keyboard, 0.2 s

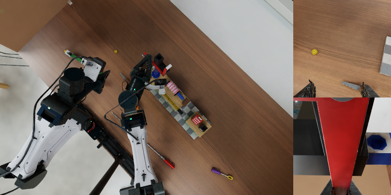R 2 617 207, 36 0 93, -1 100 0, 10. L -175 683 183, 41 62 67, 85 0 -52, 39. Camera 911, -1 99 11, 100 1 0

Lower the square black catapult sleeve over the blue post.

R> d1 f5 x3
